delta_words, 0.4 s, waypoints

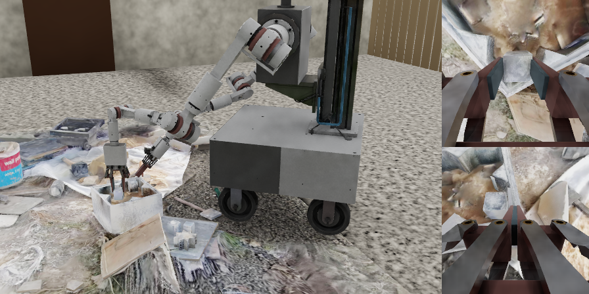R -370 845 1964, -63 73 -27, -38 1 92, 0. L -418 820 1752, 1 100 -1, 100 -1 0, 34. Base. Camera 995, 0 34 94, 100 0 0

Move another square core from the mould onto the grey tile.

R right 0 tipaway 0 L right 52 up 72 near 17 ccw 13 tipleft 1 close 34 B500500500
